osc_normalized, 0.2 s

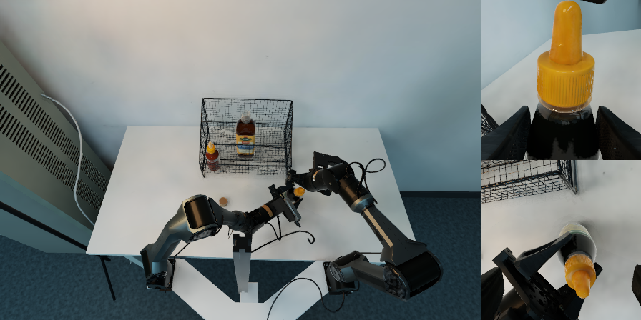R 247 -173 195, 34 22 -91, -9 -96 -27, 99. L 256 -166 104, 60 -78 -18, -79 -53 -32, 49. Camera -166 18 1010, 53 2 -85, 2 -100 -1

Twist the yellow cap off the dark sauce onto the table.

[0.002, 0.003, -0.003, 0.006, -0.007, 0.001, -0.93, 0.000, 0.000, 0.000, 0.000, 0.000, 0.000, 0.89]
